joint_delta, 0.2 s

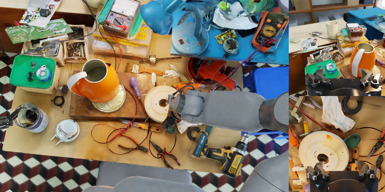R joints -127 -67 63 112 -96 22 3, 388 -39 98, 11 27 -96, -99 8 -9, 81. L joints 135 -51 -111 -122 -56 32 48, 297 463 334, 78 -28 -56, -33 -94 0, 88. Camera 108 -4 1302, 27 4 -96, 16 -99 0

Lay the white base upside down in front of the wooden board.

R477484501483502498490501
